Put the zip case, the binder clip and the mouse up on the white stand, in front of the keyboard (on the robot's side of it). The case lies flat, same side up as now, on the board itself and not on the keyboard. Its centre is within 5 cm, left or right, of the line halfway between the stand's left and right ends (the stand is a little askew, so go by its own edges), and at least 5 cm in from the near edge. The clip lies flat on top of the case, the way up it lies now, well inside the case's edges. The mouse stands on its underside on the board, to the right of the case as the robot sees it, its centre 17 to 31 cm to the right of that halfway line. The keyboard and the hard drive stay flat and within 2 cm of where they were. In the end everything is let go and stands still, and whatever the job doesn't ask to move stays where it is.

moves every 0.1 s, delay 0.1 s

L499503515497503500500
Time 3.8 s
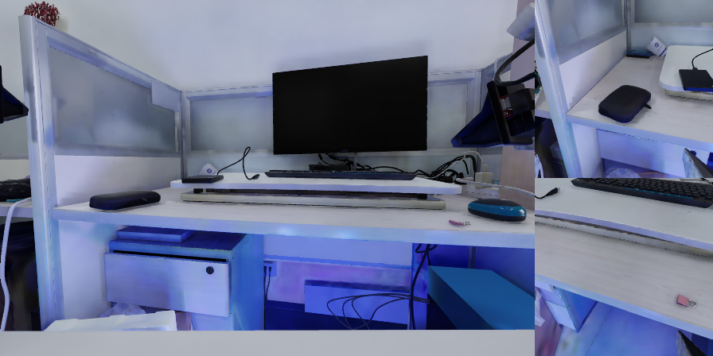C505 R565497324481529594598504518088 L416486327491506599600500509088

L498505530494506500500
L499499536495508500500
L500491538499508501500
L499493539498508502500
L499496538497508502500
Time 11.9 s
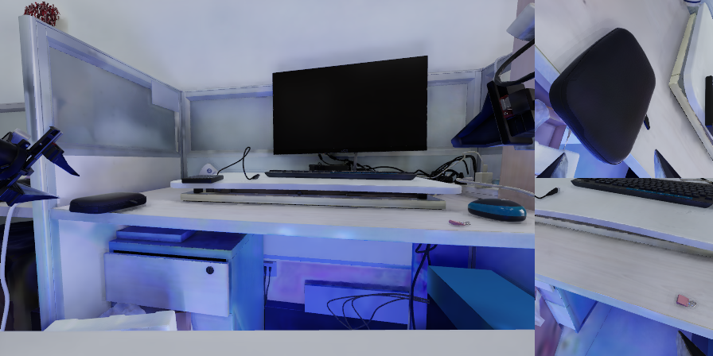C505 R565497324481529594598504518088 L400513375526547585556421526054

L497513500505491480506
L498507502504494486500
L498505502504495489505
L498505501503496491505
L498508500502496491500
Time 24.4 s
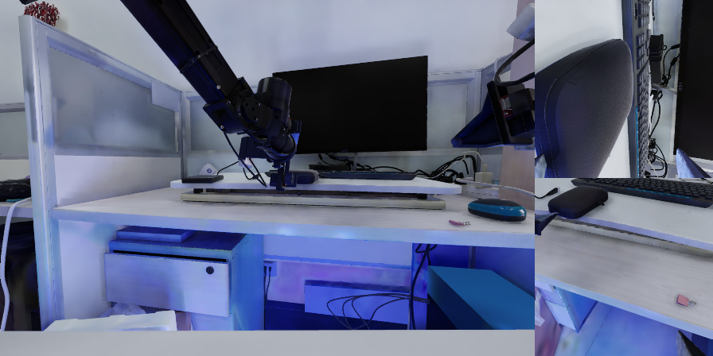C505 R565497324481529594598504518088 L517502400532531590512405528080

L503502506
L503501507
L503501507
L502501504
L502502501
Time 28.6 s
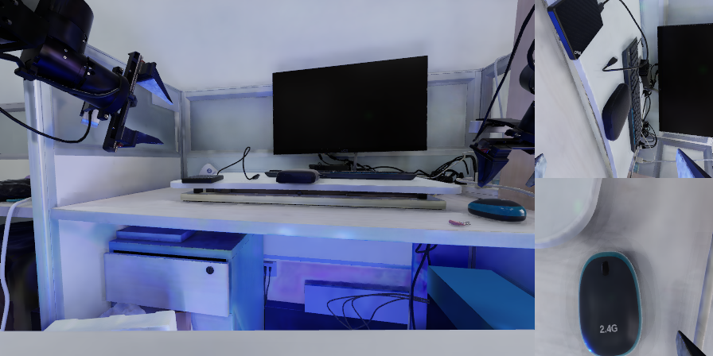C505 R613513367500586550600500499088 L454482368543530585516405526080

L493501495
L494501495
L497500496
L500501498
L501501498
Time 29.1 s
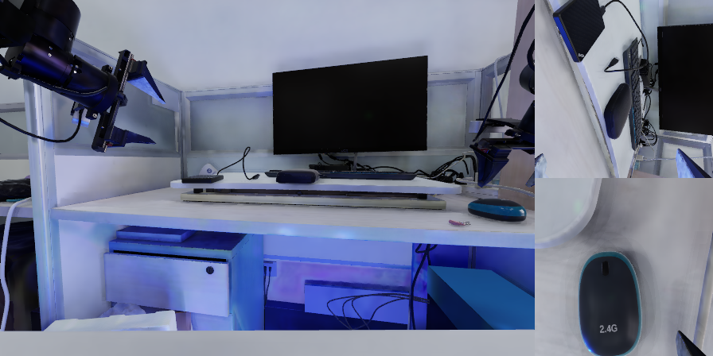C505 R613513367500586550600500499088 L451482367544530585516405526080

hold
hold
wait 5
R500510504500500500495
R500519509500500500495
R500526512500500500491
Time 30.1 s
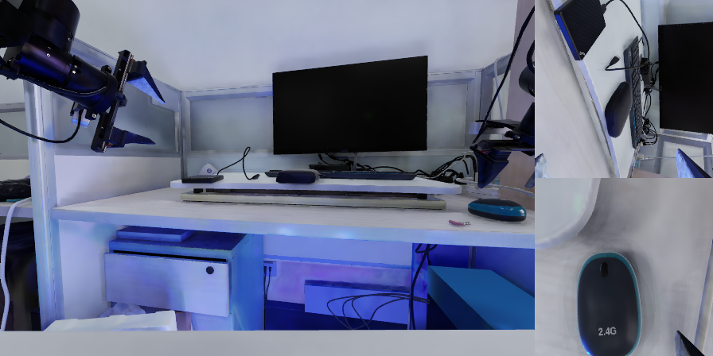C505 R613515368500587550600500499085 L452482367544530584516405526080

R499526512501500500494
R500522509
R500519507
R500513505
R500509503
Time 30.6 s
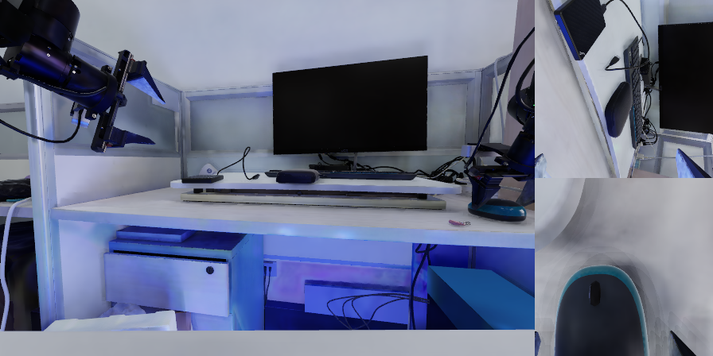C505 R613526371500586550600500500078 L452482367544530584516405526080

R500504501500501500462
R500502500500501500462
R499501500500501500476
R499502500500501500486
R499502500500500500486
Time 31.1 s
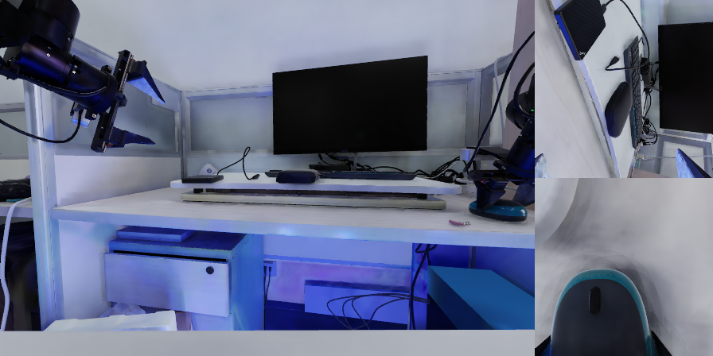C505 R613527372500586550600500499055 L452482367544530584516405526080

R499501500500500500486
R499493499
R499485499
R497470499
R497456502
R495451502
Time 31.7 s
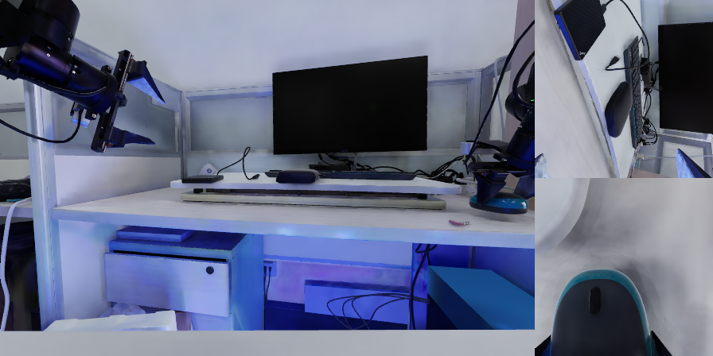C505 R612521371500587549600500499055 L452482367544530584516405526080

R494453500
R496471499
R498487499
R499498498
R500497500
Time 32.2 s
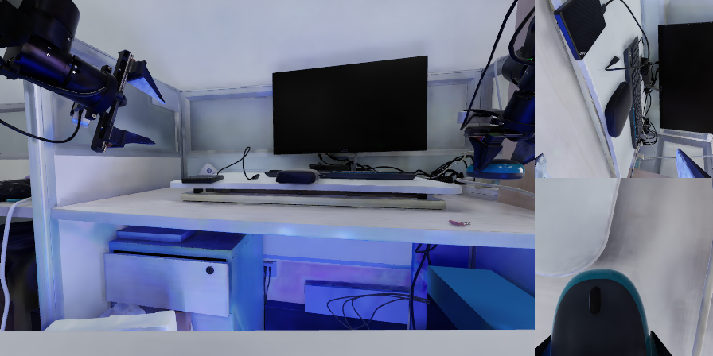C505 R611508372501587550600500499055 L452482367544530584516405526080

R500497500
R500497501
R500497501
R500497501
R500497501
R500498501
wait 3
R487496506
R473493512
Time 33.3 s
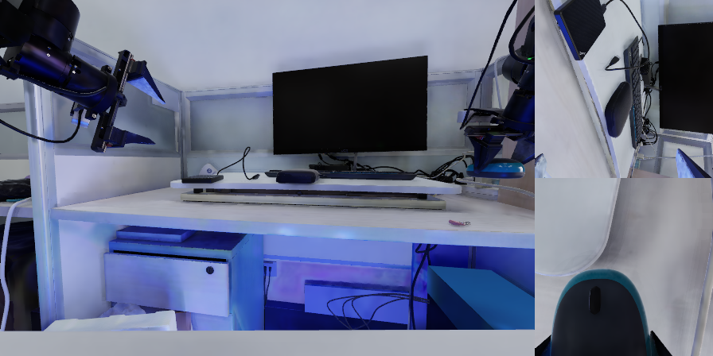C505 R610507372501587550600500499055 L452482367544530584516405526080

R468491515
R473495520
R478500525
R481505526
R481508527
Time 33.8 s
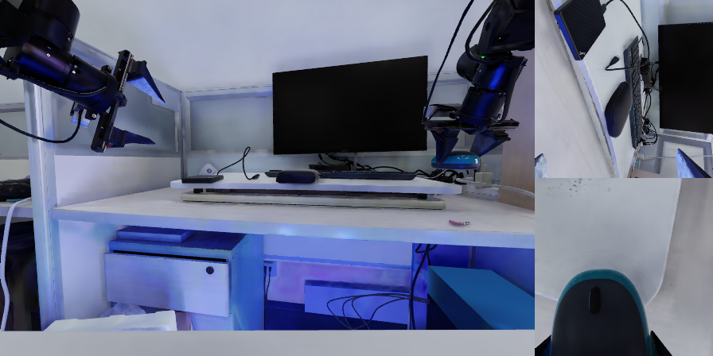C505 R597503382500586551600500501055 L452482367544530584516405526080

R482507529
R483507529
R482509527
R485509525
R487509521
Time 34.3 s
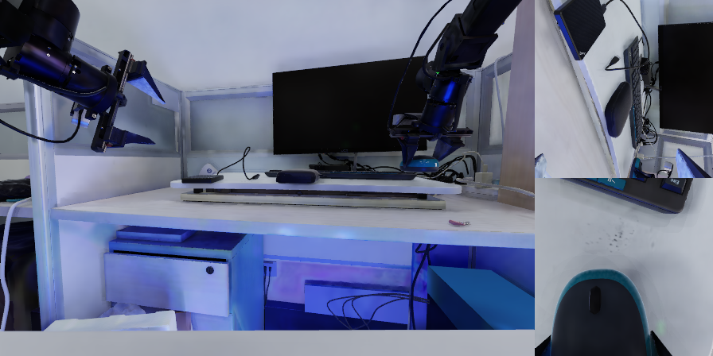C505 R587505396500586551600500501055 L452482367544530584516405526080

R491508515
R494511510
R496512507
R497513506
R498510507
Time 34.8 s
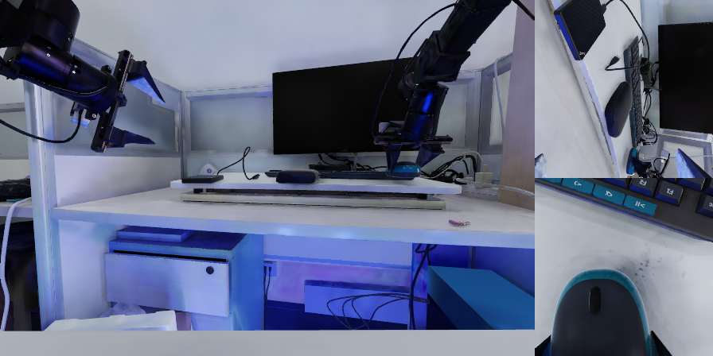C505 R582509402500587550600500500055 L452482367544530584516405526080

R498508507
R498508506
R499506504
R501507503
R502509503
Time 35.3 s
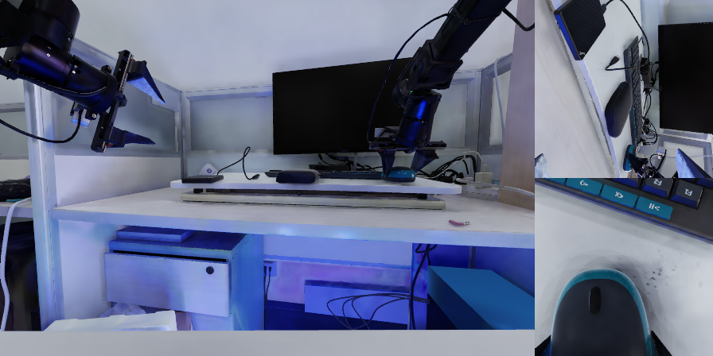C505 R581512404500587550600500500055 L452482367544530584516405526080

R502508502
R502507500500501499518
R502505500500501499518
R502504500499501499514
R502504500
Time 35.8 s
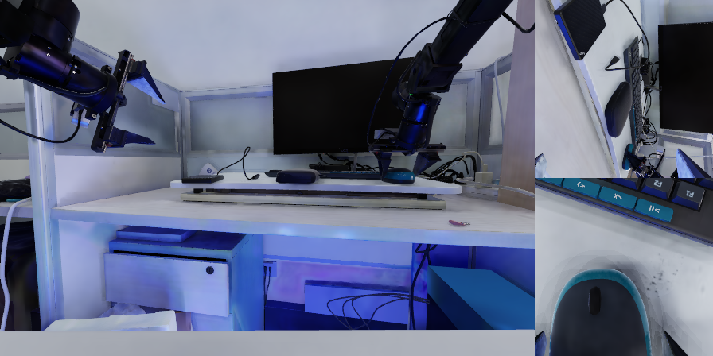C505 R581513405500586551600500500071 L452482367544530584516405526080

R502504499
R501505498
R500504499
R500503499
hold
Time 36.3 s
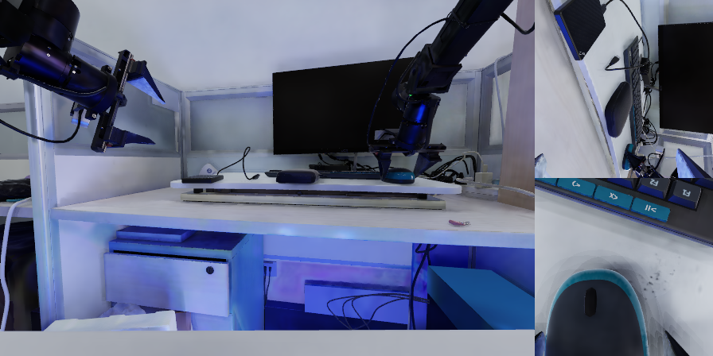C505 R581513405501586550600499499072 L452482367544530584516405526080

hold
hold
R500489497
R500478495
R500462493
R500449493
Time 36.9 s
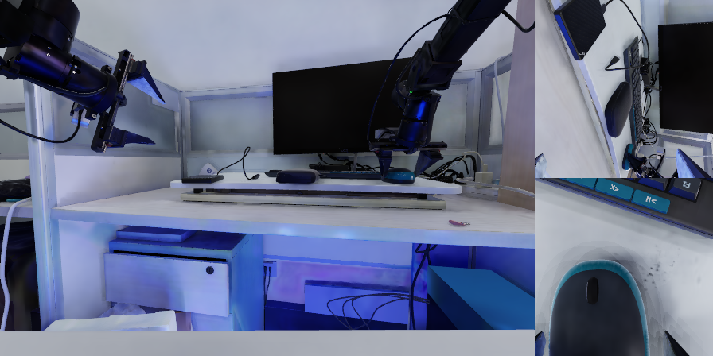C505 R581510403501588548600500499072 L452482367544530584516405526080

R501467486503492500500
R503490479503484500500
R503504478503479500500
R503502481505478500500
R501498483506477501496
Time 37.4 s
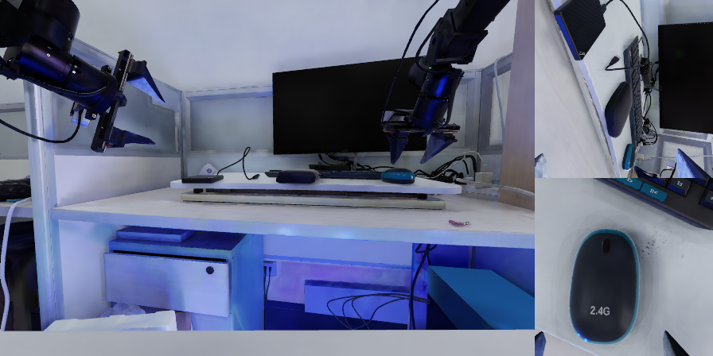C505 R583503394493587549599500515072 L452482367544530584516405526080

R500499482506477501500
R500501481506477501495
R500502480506477501500
R500503480506477502495
R499504480505476502500
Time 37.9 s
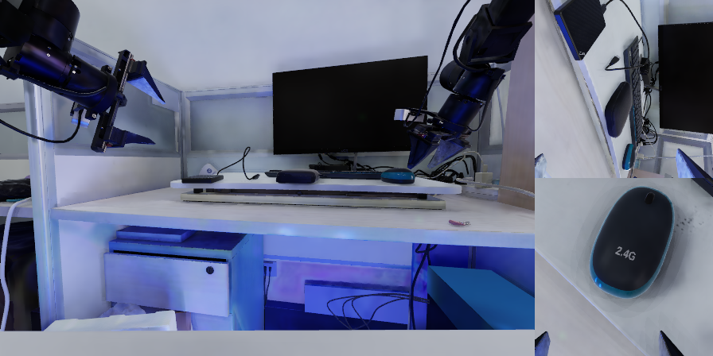C505 R584505384475583549589500546066 L452482367544530584516405526080

R499505479505476503494
R499506477504476503500
R499508476504477503494
R498510476504477504500
R498512476503477504494
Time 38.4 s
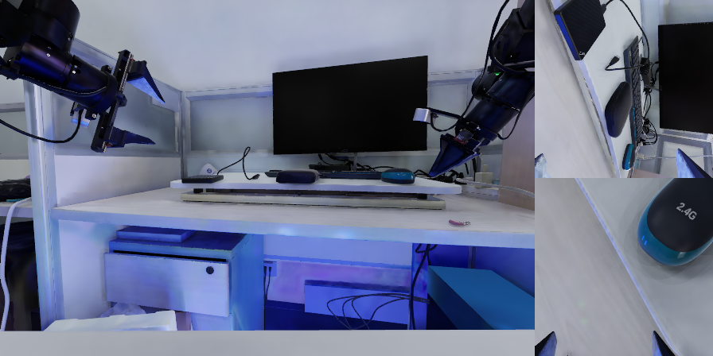C505 R586509374457580542569499572057 L452482367544530584516405526080

R498511475502477505500
R498509477502478505494
R498506480503481505500
R497504484503485504500
R496501491502490504500
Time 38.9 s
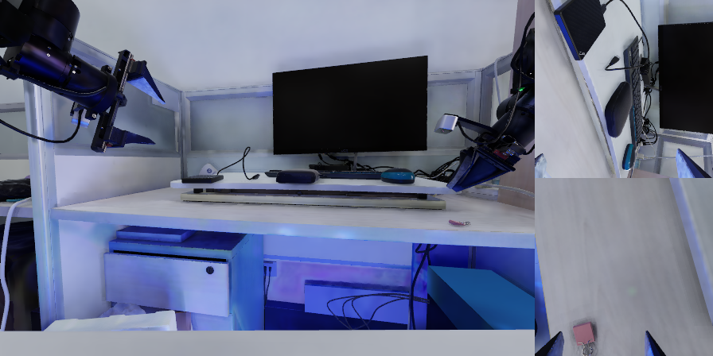C505 R587515364443578528544500590049 L452482367544530584516405526080

R497500493502492504500
R497500492501493504500
R498501491501493504500
R497501492501493504500
R497501492501493504500
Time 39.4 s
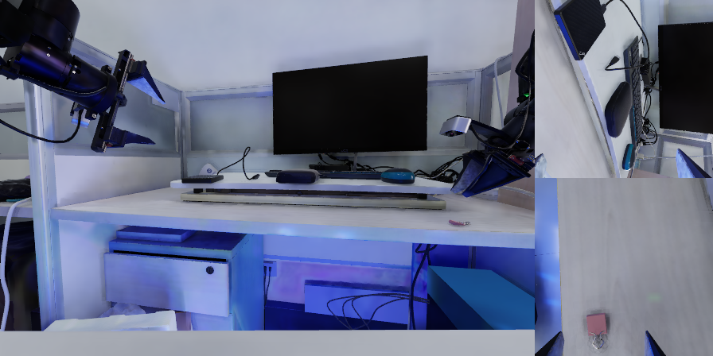C505 R588516361439576522533499594049 L452482367544530584516405526080

R497500492501493504500
R497499494501495504500
R497498496501498504500
R497497498500500503500
R497497499500500503500
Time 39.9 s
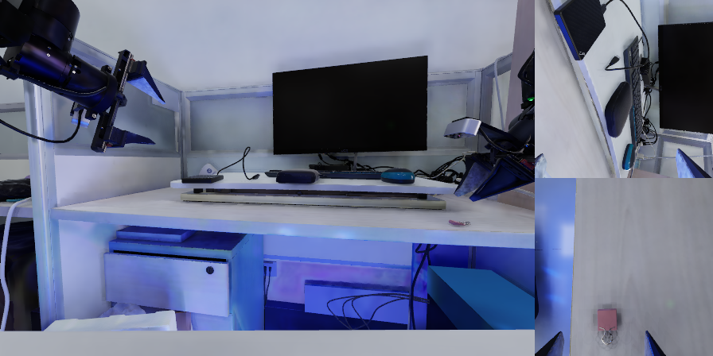C505 R588518359437576518526498597049 L452482367544530584516405526080

R496497499500500503500
R496497499500500503500
R497498500
R498499500
hold
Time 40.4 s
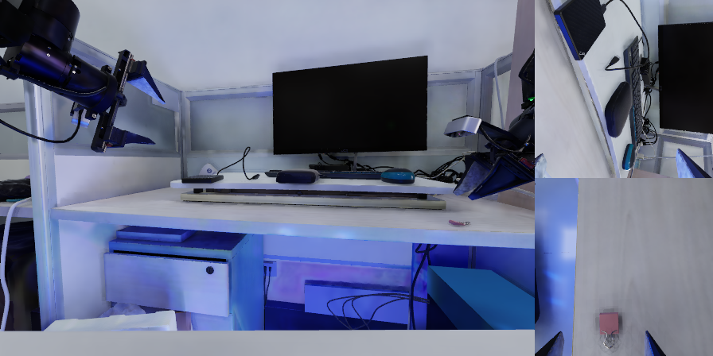C505 R587517358436574518526499597049 L452482367544530584516405526080

hold
hold
R496514501500499500488
R491528503500497500488
R492528503500497500493
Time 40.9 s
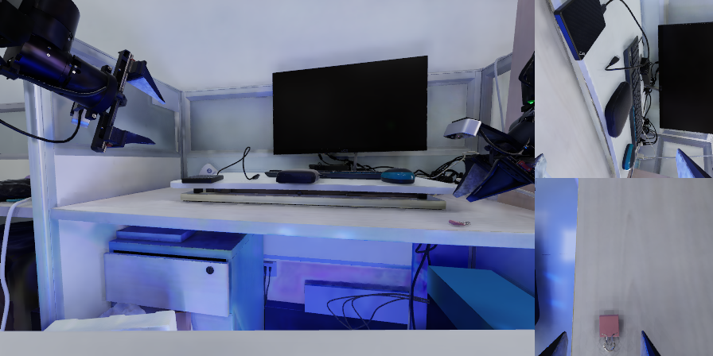C505 R587520359435574518525499597041 L452482367544530584516405526080

R496520503
R500515502
R501512501
R501509501
R500504501501500499471
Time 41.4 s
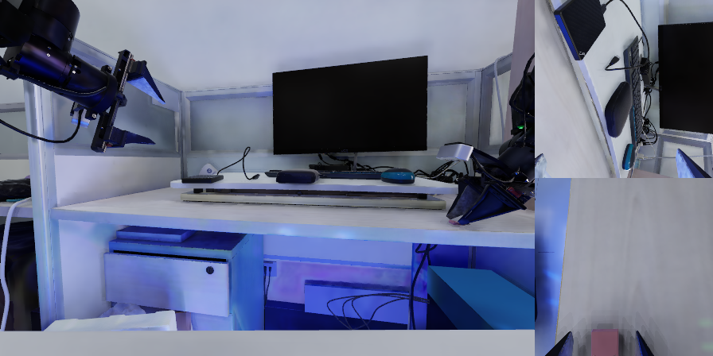C505 R585528359434574516523500597038 L452482367544530584516405526080

R500503500500500499471
R500501500500500499483
R501501500500500499493
R501501500500500499493
R501501500500500499493
R501494499
R501486499
R501466499
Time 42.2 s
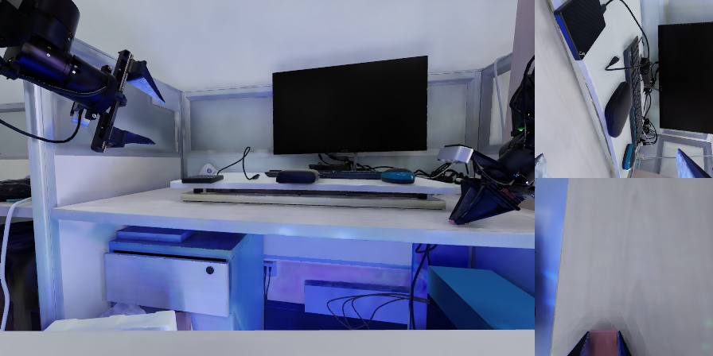C505 R585528359434574516523499597016 L452482367544530584516405526080

R501450499
R500463498
R499485496
R500500496
R500500498
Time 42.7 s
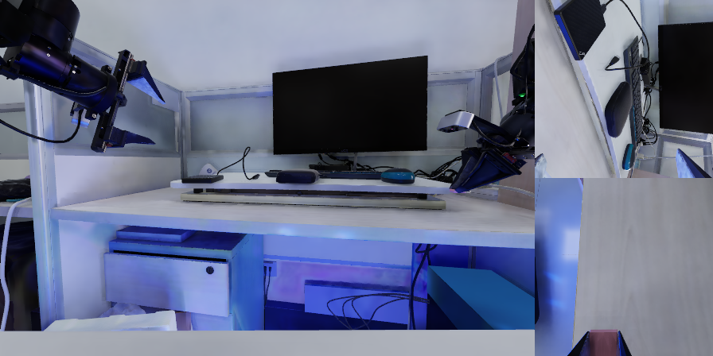C505 R585515359435574517523498597016 L452482367544530584516405526080

hold
hold
hold
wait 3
R490494510500505500490
R480489520500510501490
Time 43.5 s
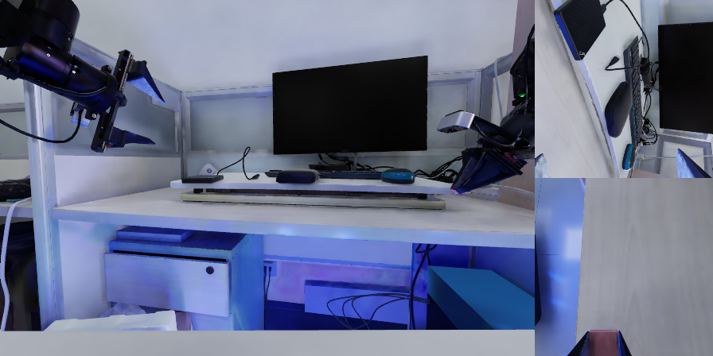C505 R584515359435574516524499597016 L452482367544530584516405526080

R473484527501513501490
R479487522501511502490
R480487522501511503490
R477486525501513503490
R472483529501514502490
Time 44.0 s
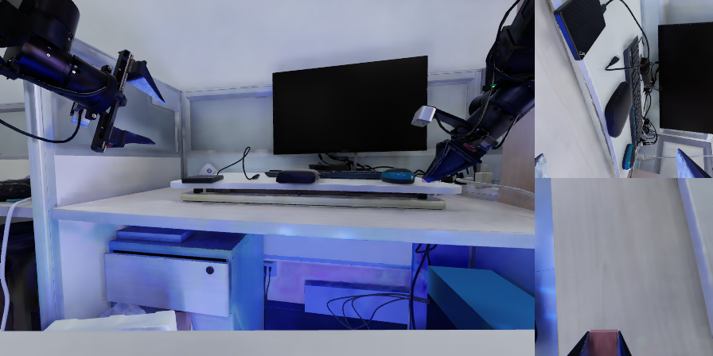C505 R575510368439575526538500592016 L452482367544530584516405526080

R479486523501511502490
R482490523501511501490
R479490526501512501490
R473487530502513501490
R480488523502510501490
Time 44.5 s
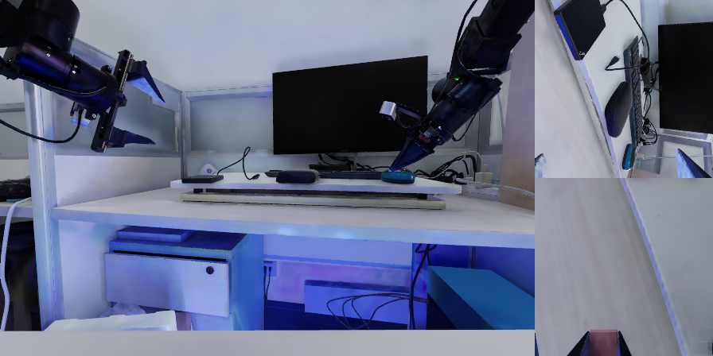C505 R563506378443574535553501585016 L452482367544530584516405526080

R482489525502511500490
R478490528502512500490
R472489532502512501490
R480493524502509501490
R482496524501510501490
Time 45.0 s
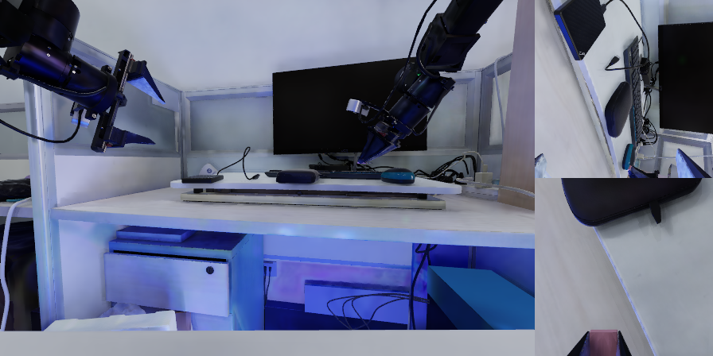C505 R552502388449574544565500576016 L452482367544530584516405526080

R477496528502510501490
R471496532502511501490
R478496525502508501490
R480496525502509501490
R477495528503510501490
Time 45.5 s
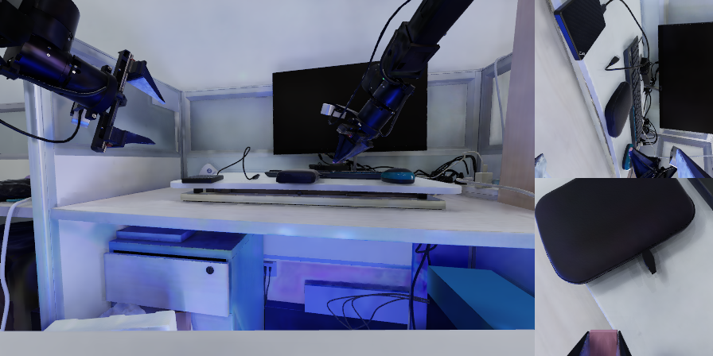C505 R542501398455574550574500567016 L452482367544530584516405526080

R471495532503511501490
R477495524503509501490
R480496524502509501490
R479496527502510501490
R478497526502509500490
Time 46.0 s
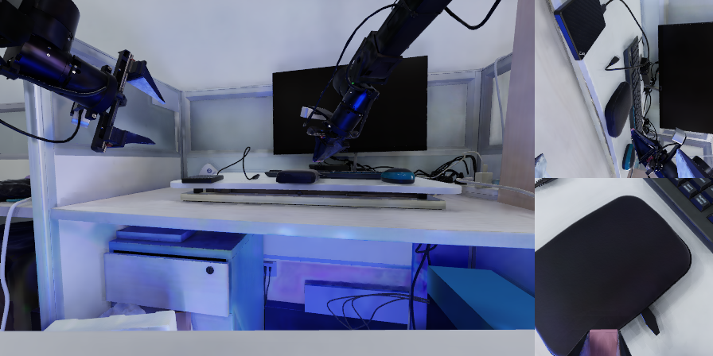C505 R531501409462573556583499556016 L452482367544530584516405526080

R479498520501508501490
R488498514501506501490
R494501513502504501490
R495503513502503500490
R494504513502503500490
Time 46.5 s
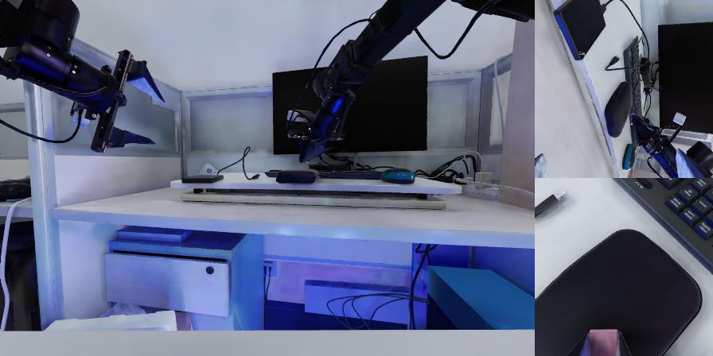C505 R524502416467573559587499550016 L452482367544530584516405526080

R493503511
R494502510
R495501509
R496502508
R497503506
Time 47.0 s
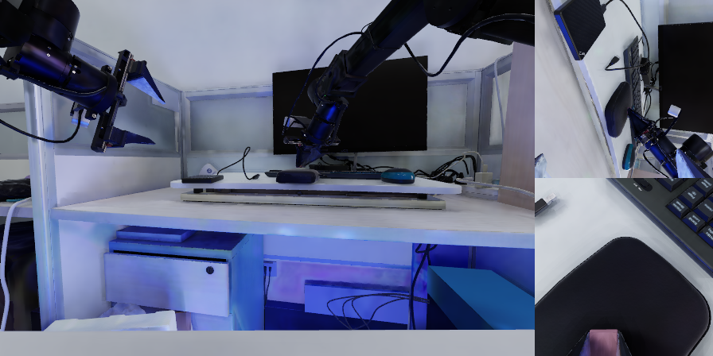C505 R523505419468574559588499548016 L452482367544530584516405526080

R497502505
R498499506503501501521
R498498505503501501521
R498499505502501501516
R498499504
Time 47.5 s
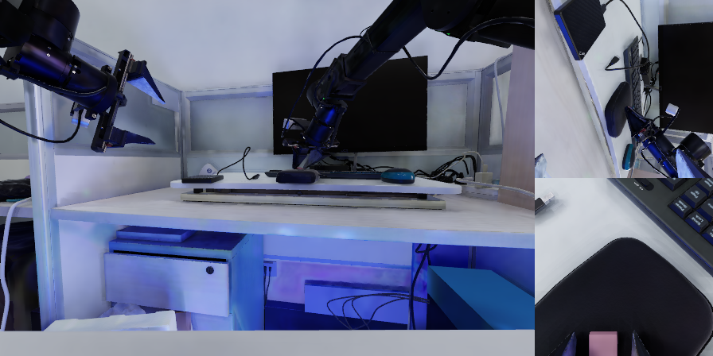C505 R522506420468573560588499548035 L452482367544530584516405526080

R499499503
R499498503
R499499503
R499499502
hold
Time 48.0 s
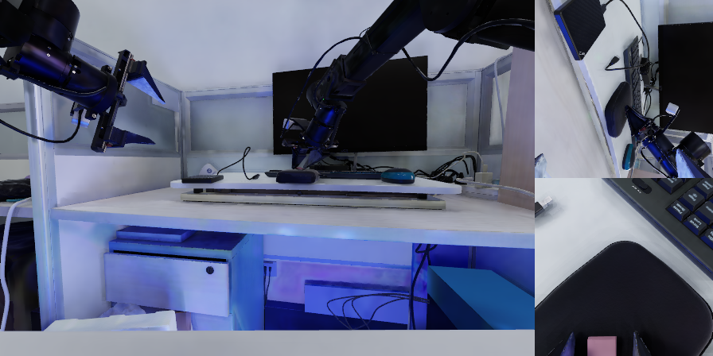C505 R522506420468573561588499548035 L452482367544530584516405526080

hold
hold
R500493499
R500487497
R502477492
R504466487
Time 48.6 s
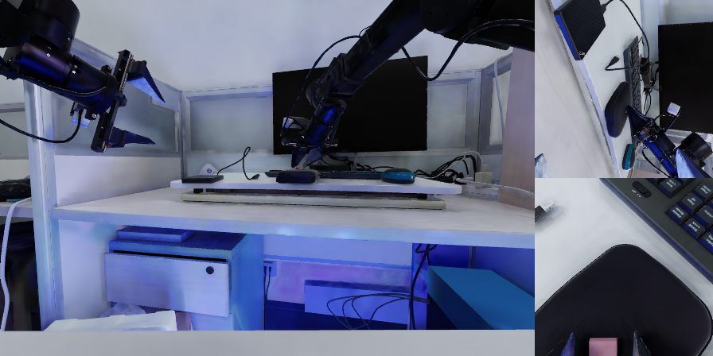C505 R522505420468573560588499548035 L452482367544530584516405526080

R507455480
R509454473
R511468466502500501509
R512481464504500502509
R509489475505500502505
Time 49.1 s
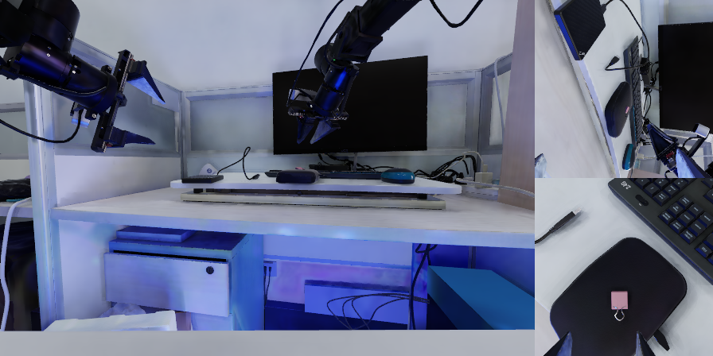C505 R525489408468572561588499547041 L452482367544530584516405526080

R508486479506500503509
R509487477506500503508
R509486476505500504505
R505489487504499503500
R504491489504499502509
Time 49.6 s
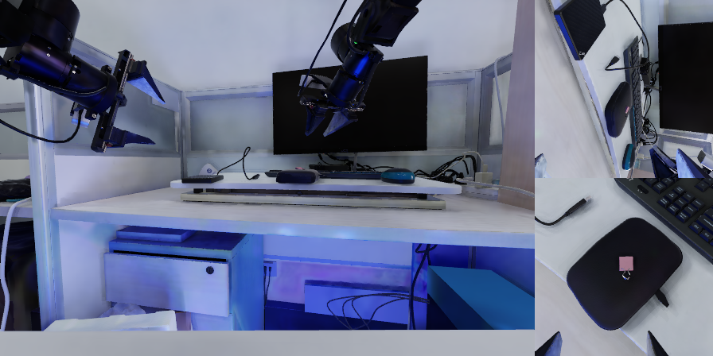C505 R529485397466567566588498547052 L452482367544530584516405526080

R504494487503499502508
R504492487503499502505
R503491490503499502500
R502494491
R502495492
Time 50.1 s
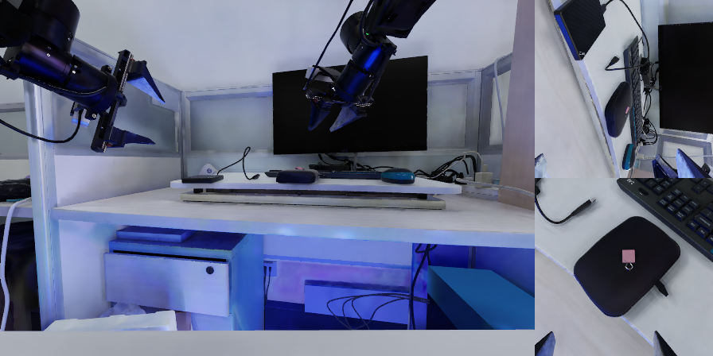C505 R531483392465564568588498547060 L452482367544530584516405526080

R503495492502500501500
R503495492
R503495493502500502500
R502496496
R501497498
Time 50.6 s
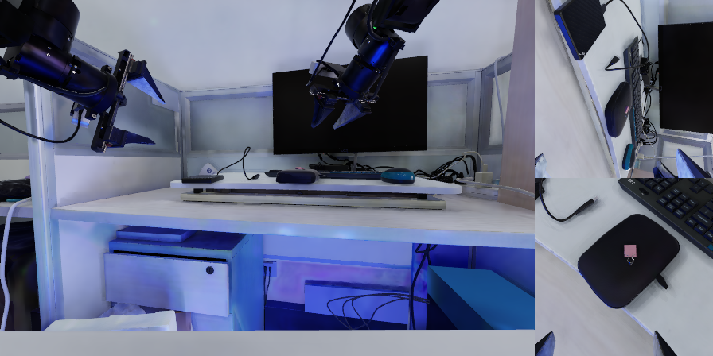C505 R532482389465563569588498547060 L452482367544530584516405526080

R500497499
R500497499
R500498499
hold
hold
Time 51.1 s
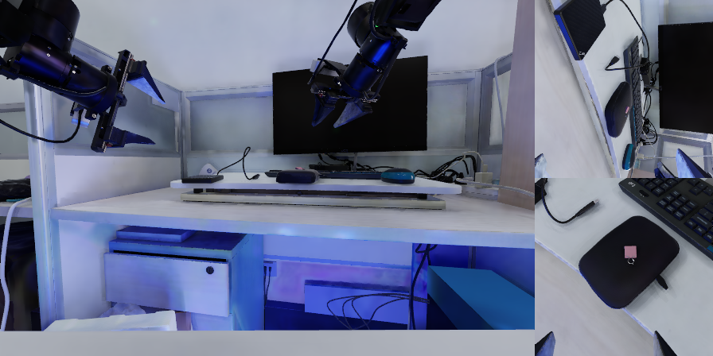C505 R532482388464562570588499547060 L452482367544530584516405526080

hold
hold
hold
hold
hold
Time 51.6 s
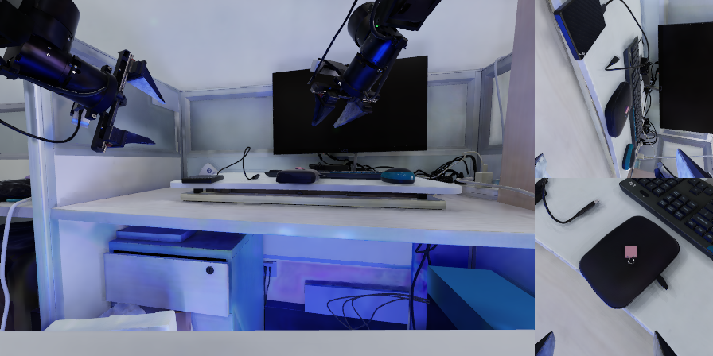C505 R532482388464562570588499547060 L452482367544530584516405526080

hold
hold
hold
hold
hold
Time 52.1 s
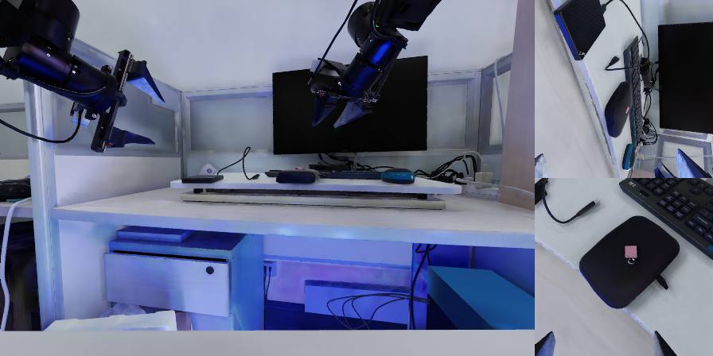C505 R532482388464562570588499547060 L452482367544530584516405526080

hold
hold
